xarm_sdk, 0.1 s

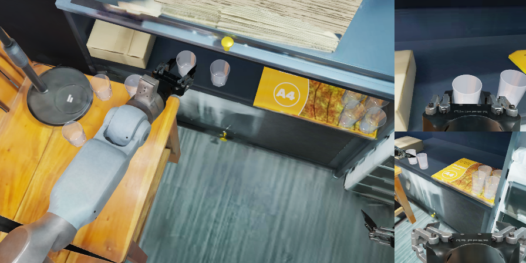R 295 -339 128, 78 19 -60, 26 -97 2, 104. L 712 61 43, 73 -49 -48, -56 -83 0, 48. Camera 124 84 1196, 33 -3 -95, -9 -100 0
right.set_servo_cartesian([295.3, -339.4, 128.0, 177.7, -53.3, 16.8])
right.set_gripper_position(850)
left.set_servo_cartesian([711.8, 61.4, 43.2, 179.9, -61.6, -33.8])
left.set_gripper_position(393)

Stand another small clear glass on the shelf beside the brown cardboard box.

left.set_servo_cartesian([711.9, 61.4, 43.2, 180.1, -61.6, -33.9])
left.set_gripper_position(272)
